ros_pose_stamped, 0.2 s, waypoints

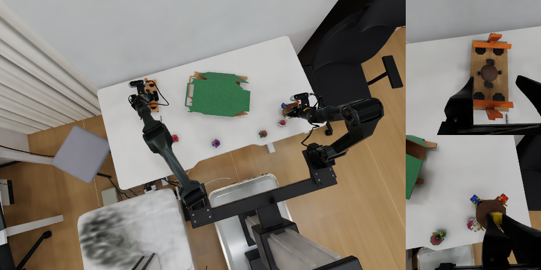R 258 -322 132, 43 -10 -90, -10 -99 7, 19. L 584 415 75, 50 -5 -86, -11 -99 -1, 86. Camera 42 257 1255, 20 -6 -98, -29 -96 0
right_pose: {position: {x: 0.2582, y: -0.3225, z: 0.1324}, orientation: {x: 0.973, y: -0.040, z: 0.224, w: 0.043}}
right_gripper: {position: 0.0190}
left_pose: {position: {x: 0.5836, y: 0.4155, z: 0.0752}, orientation: {x: 0.964, y: -0.053, z: 0.262, w: 0.012}}
left_gripper: {position: 0.0863}

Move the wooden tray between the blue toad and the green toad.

right_pose: {position: {x: 0.2570, y: -0.3223, z: 0.1336}, orientation: {x: 0.971, y: -0.040, z: 0.230, w: 0.049}}
right_gripper: {position: 0.0006}
left_pose: {position: {x: 0.5993, y: 0.4158, z: 0.0462}, orientation: {x: 0.965, y: -0.048, z: 0.258, w: 0.012}}
left_gripper: {position: 0.0857}
